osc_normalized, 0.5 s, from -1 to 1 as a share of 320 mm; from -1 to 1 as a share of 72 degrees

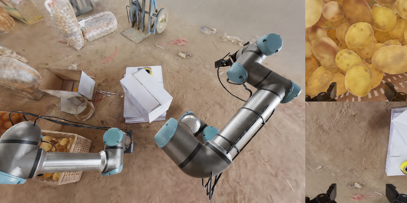R 375 -374 717, 47 0 -88, 1 100 1, 87. L -195 944 208, -13 5 -99, -43 -90 1, 86. Camera -157 46 1299, 45 1 -89, 0 -100 -2

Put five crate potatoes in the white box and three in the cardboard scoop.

[0.000, 0.000, 0.000, 0.000, 0.000, 0.000, -0.99, -0.009, 0.003, -0.063, 0.000, 0.000, 0.000, -0.97]
